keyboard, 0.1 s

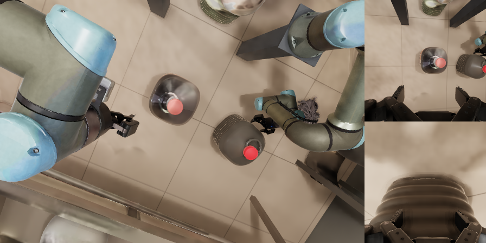R 544 1395 -359, -42 83 -38, 68 1 -73, 87. L -140 543 -96, 10 99 -5, 90 -12 -42, 87. Camera 1531, 4 97 -22, 100 -5 0

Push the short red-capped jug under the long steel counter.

R> a2 r2 s2
